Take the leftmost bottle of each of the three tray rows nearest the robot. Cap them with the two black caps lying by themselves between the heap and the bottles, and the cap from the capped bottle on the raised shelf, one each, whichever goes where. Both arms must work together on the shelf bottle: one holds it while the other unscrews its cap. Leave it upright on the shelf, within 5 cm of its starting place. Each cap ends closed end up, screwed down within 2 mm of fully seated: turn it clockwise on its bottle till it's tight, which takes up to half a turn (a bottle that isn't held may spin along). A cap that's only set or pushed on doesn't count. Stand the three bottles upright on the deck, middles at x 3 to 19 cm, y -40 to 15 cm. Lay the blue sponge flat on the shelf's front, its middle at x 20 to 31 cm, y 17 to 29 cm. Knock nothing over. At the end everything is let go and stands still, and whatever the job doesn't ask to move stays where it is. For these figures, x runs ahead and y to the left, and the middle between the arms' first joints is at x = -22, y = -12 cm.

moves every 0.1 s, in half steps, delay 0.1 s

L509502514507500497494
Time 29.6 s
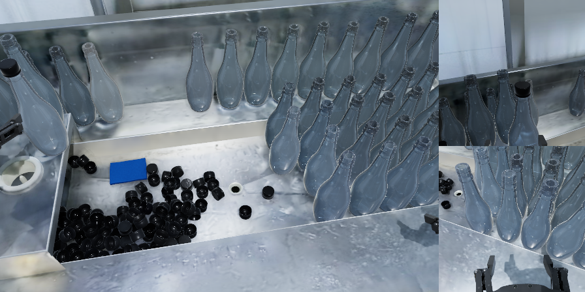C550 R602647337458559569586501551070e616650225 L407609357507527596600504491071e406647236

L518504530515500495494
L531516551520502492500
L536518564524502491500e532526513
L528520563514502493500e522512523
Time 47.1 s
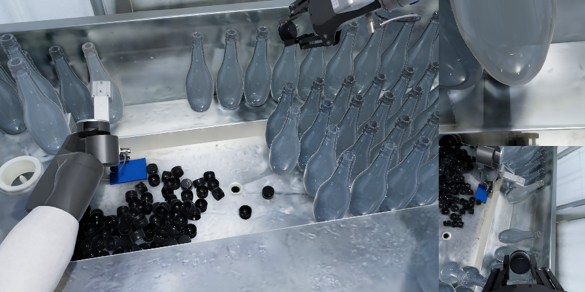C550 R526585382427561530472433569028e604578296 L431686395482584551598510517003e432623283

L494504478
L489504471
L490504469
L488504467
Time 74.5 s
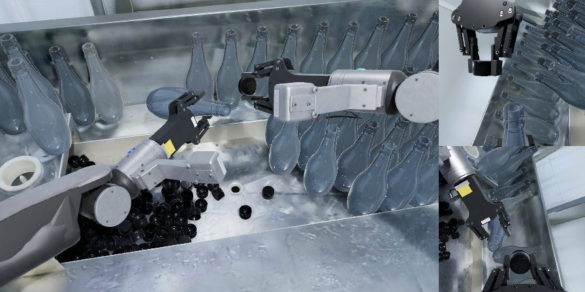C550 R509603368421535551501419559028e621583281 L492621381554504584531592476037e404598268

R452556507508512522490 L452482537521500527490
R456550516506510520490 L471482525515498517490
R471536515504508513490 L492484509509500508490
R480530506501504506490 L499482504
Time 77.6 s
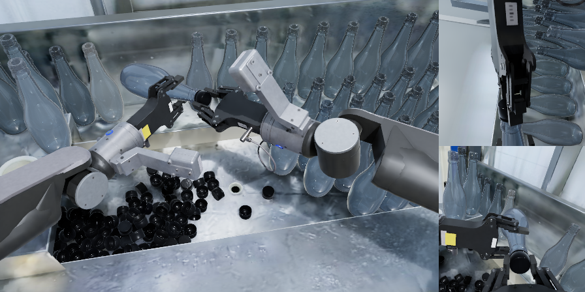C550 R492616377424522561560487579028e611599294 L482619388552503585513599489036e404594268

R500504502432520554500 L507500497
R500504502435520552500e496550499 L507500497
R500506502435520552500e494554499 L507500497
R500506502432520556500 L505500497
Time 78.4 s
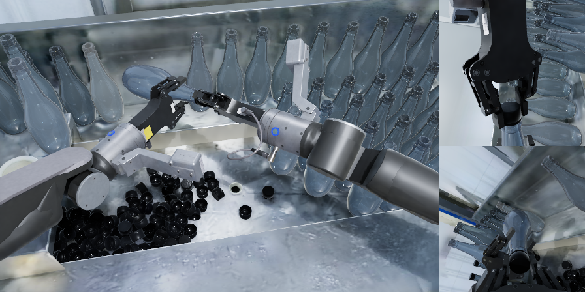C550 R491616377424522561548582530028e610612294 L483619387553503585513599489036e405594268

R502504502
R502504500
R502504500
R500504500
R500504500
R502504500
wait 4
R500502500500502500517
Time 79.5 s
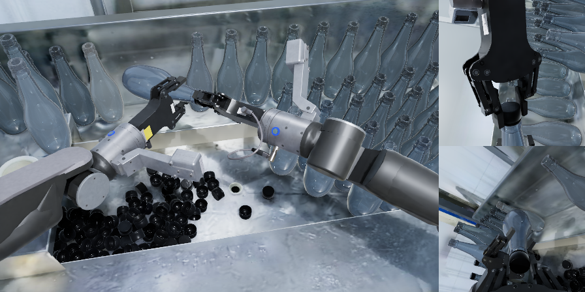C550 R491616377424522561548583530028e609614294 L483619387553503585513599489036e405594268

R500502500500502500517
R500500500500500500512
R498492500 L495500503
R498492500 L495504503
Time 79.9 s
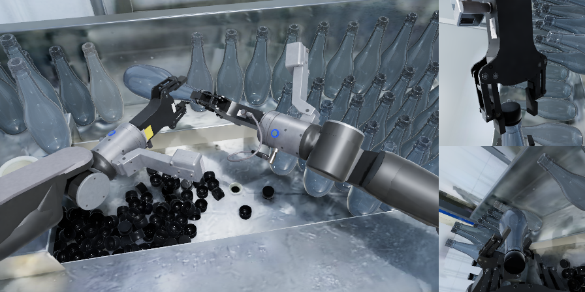C550 R492618377424523561548583529044e609614294 L484618387554502584513599489036e405594268

R500492502 L495504503
R500494502 L498504502
R500494500536488472500
R500496500572478443500
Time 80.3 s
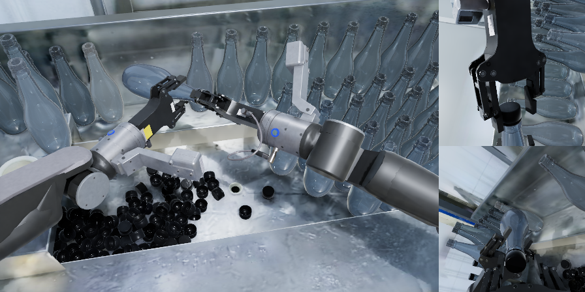C550 R491617377424522561551579535044e610614294 L483618387553502585513599489036e405594268

R504500503583476433500
R504500503581476432500
R504500503581476432500e502482500
R504500503581476432500e502486500
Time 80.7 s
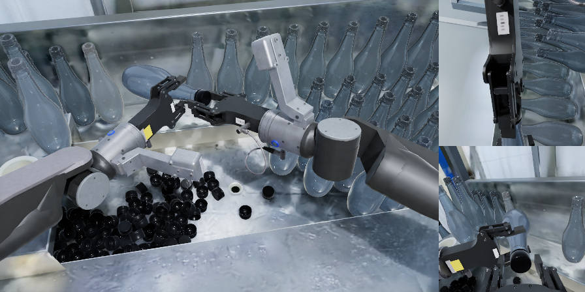C550 R491616377423522560564513576044e610608294 L483618387553502585513599489036e405594268

R502502500578476434500
R504502501581476432500
R504498503546486462500
R502498500510498492500e500500500
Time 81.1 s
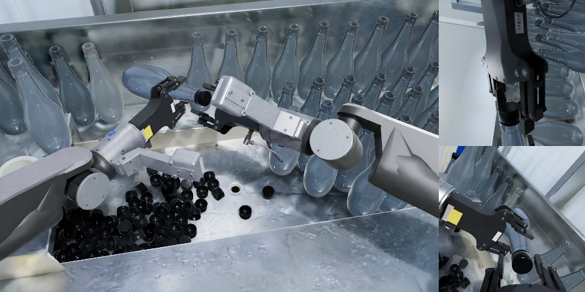C550 R491616377424524560540444572044e611603294 L483619387553502585513599489036e405594268

Re500508500
R500504500
R500504500
hold
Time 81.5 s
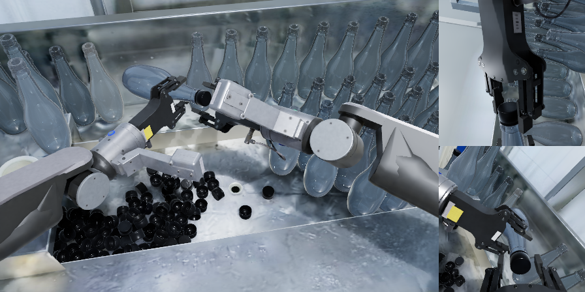C550 R492616377424523561539441571044e611603294 L483619387553502585513599489036e405594268

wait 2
R500504500498500500495
R500502498500500500495
R500500500500500500494
R500500500500500500494
R500498500500500500494
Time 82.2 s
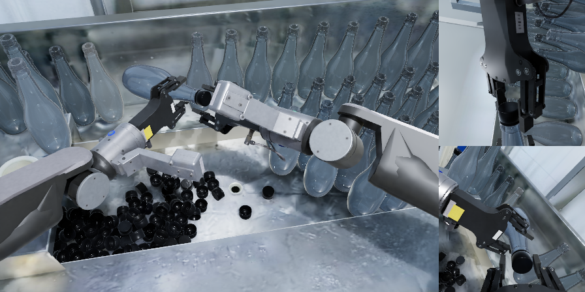C550 R491616377424524561539441571038e611604294 L483619387553502585513599489036e405594268

R500498500500500500494
R500500502471508525494
R500500502442518548494
R500504502435522552494
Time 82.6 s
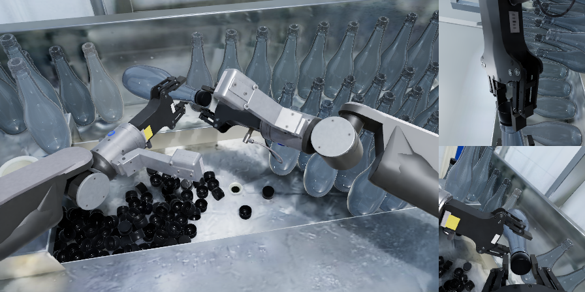C550 R491616377424523560548459577030e611605294 L483619387553503585513599489036e405594268

R498504500435520552494
R498504500435520552495e488554498
R500504500435522552495e486558497
R498504500434520554507
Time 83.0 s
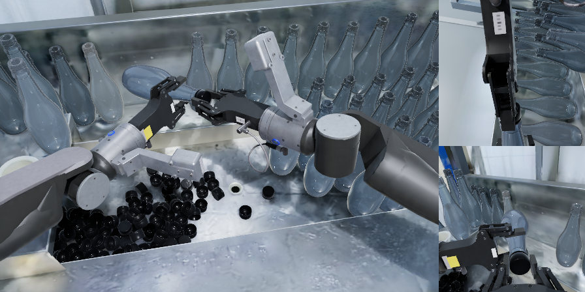C550 R491616377424524561565521573029e609613294 L483619388553503585513599489036e405594268

R498504500434520554500
R500504500433520552500
R500504500433520552500
R500502502464512529500e482540496
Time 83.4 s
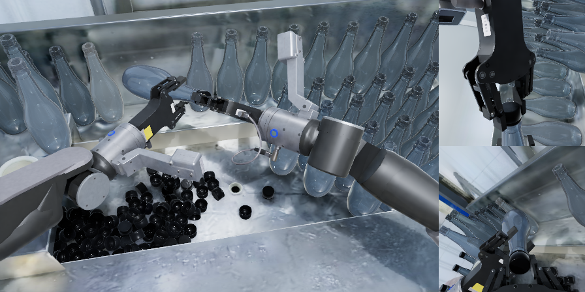C550 R491616377424524560554575538029e606621294 L483619388553503585513599489037e405594268

R500504502493504507500e488528498
hold
hold
hold
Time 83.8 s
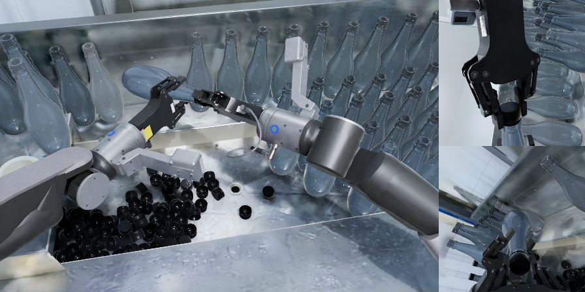C550 R491616377424523561549582529028e605626293 L483619388553503585513599489037e405594268

hold
R500504500500500500521
R500502500500500500521
R500500500500500500514
hold
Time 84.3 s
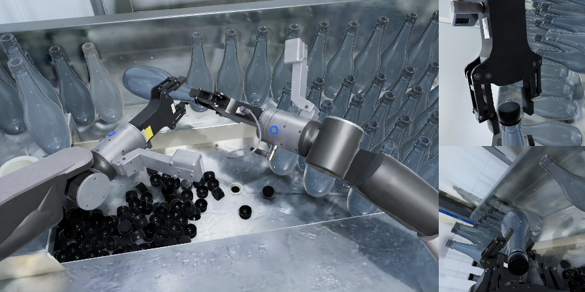C550 R491617377424524561549582529047e605626293 L483619387553503585513599489037e405594268

hold
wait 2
R505496495 L495500503
R510496492 L493500505
R522492482 L488502510
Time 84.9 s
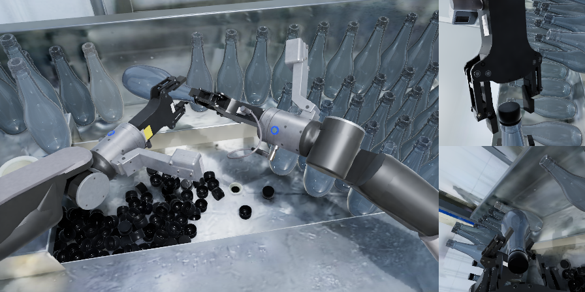C550 R492616377424523561549582529048e605626293 L483619388553502585513599489037e405595268

R531492476 L483504513
R537486479507496493500e527502477 L495508495493504496490
R536484483514490489500e525500478 L511508476485508493490
R534480493522482482500 L537502438473514484490
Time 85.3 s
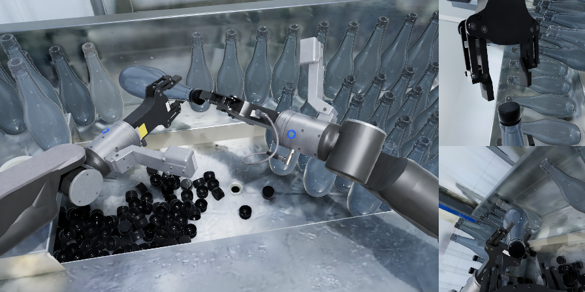C550 R497613373423523560550580534048e610625289 L481620388555505584514598485037e404594267

R532478502532478474500 L554494413465518479490
R534470513536476471500 L572492392462524476490
R530470514536474471500 L575492389460524474490e474510464
R531468516536476471500 L576492387460524474490e478516469
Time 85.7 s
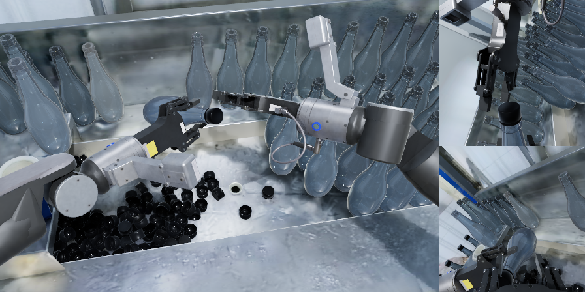C550 R503609372418526551555558560048e614620288 L493620370567516573525587458037e399593261

R530470514536476471500 L574494386460524474490
R530468514538474471500 L574498384460524474490
R530468514538474471500 L574498384458524475490
R530468514536474471500 L576502385458524475490
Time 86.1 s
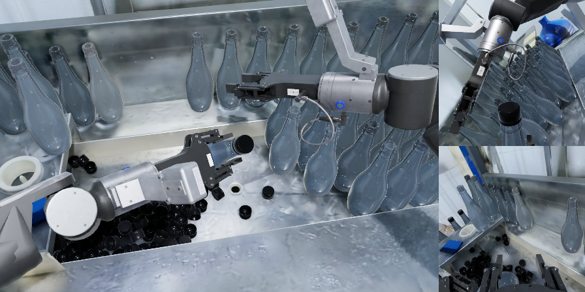C550 R508604374415531542550526583048e614613290 L508619347581521555531565430037e396595257

R528468514537474469500 L576502387460524474490e496532497
R528464514538474471500 L572516386458524475490e500542500
R526464511538474471500e485460515 L570526385456524473490
R528466514538474471500e482462517 L567540391458524475490
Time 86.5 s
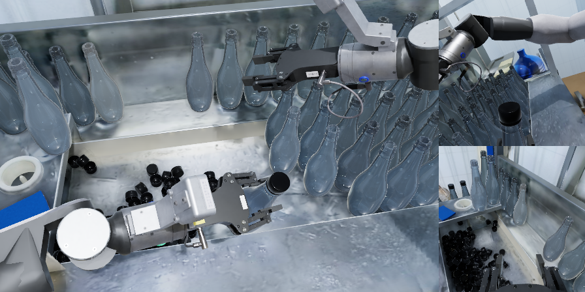C550 R514599376415540534533491594048e612604293 L522621325592519535527535410037e396600256

R522464511538474471500 L564546394460524476490
R524466513536474471500 L547550420471518482490
R524464511536472471500 L534546442478514487490
R526464513538474471500 L518536469487508493490
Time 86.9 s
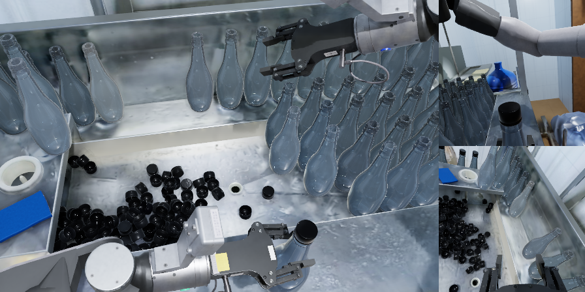C550 R520593378419550529508460591048e609596296 L533629308597512520518511402037e397608258

R524464513538474471500 L507526483495504497490e504528499
R522468513536476474500 L504516491e501520496
R518470510531478476500 L504506493
R515480507522484482500e490460498 L502506492
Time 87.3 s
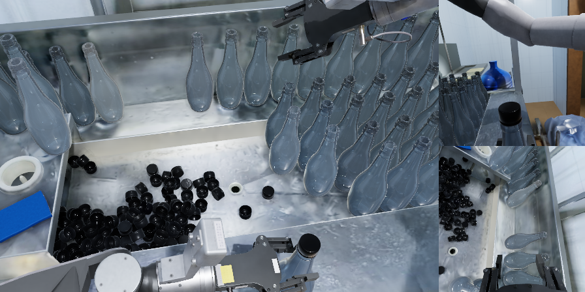C550 R525587381425559529481438576048e604588298 L534633306598511518517508402036e398612259

R507484505514490491500e497464493 L502504492
R507494505507498493500 L502504492
R502496502 L502506492
L502504492
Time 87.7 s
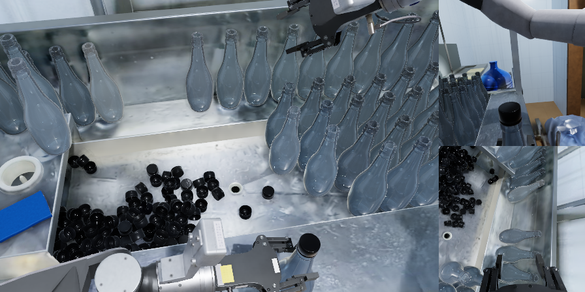C550 R527585382427562530472433569048e603583298 L534633306598511518517508402036e398612259

L502504492
L501504494
L501504494
L501504496
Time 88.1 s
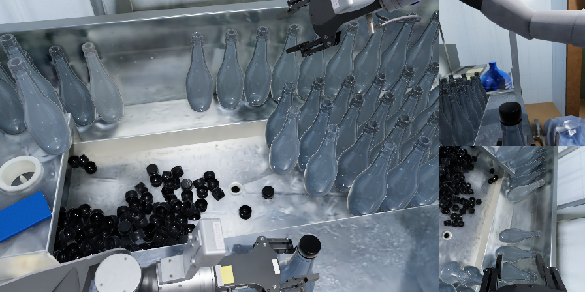C550 R527585382427562530472433569048e603583298 L534633306598510517516507402036e398612259

L500504498
L500504498
L500504498
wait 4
L500502500500500500521
L500502500500500500521
L500502500500500500518
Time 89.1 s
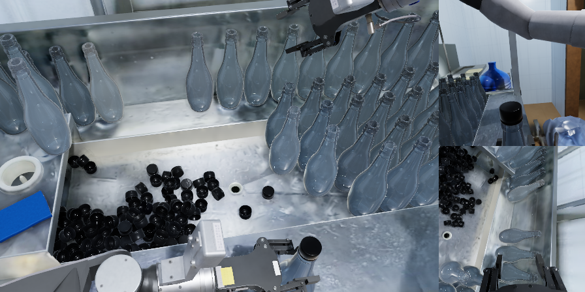C550 R527585382427562530472433569048e603583298 L534634305598511517516506401045e398612259

L499492504
L499492504
L499494504
L500496502
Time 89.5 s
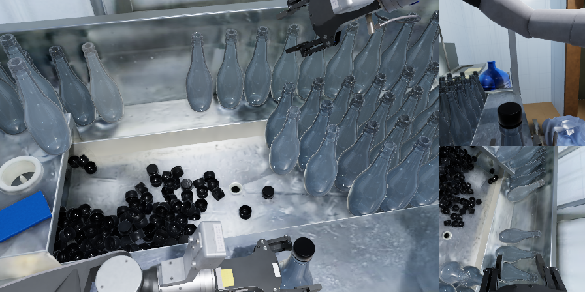C550 R527585382427562530472433569048e603583298 L534634305598510516516506401056e398612259

L488496500
L476496497
L450494494500498502500
L430494492
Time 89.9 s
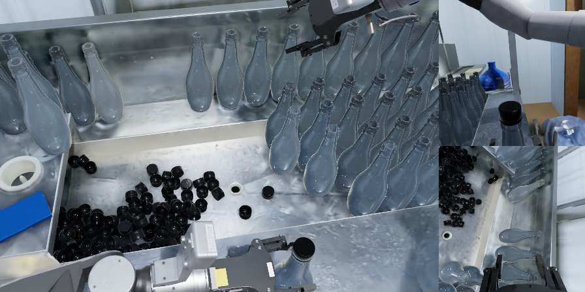C550 R527585382427562530472433569048e603583298 L531633305598510516516507401056e396611256

L429496508493484505500
L438500522488474508500
L461502533484464511500
L474506550481452513500
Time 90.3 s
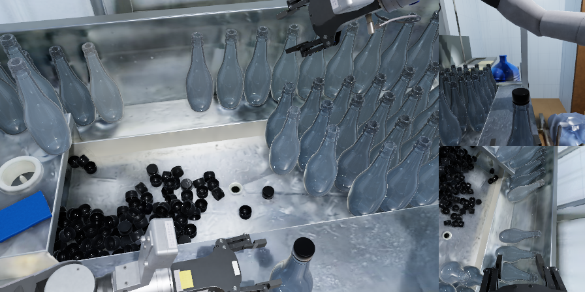C550 R527585382427562530472433569048e603583298 L518633308594516529529501404056e390607245

L484504550479452514500e504504509
L488504551478452516500
L492502549479452514500
L495504546479452514500
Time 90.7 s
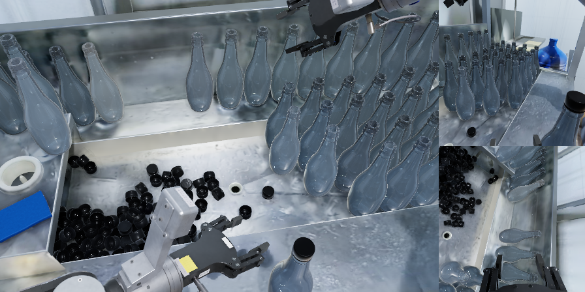C550 R527585382427562530472433569048e603583298 L513636320574534558564492423056e392607248

L494502550480452517500
L498500551480454517500
L495500554481454515500e582502600
L495500556481452515500e592492594
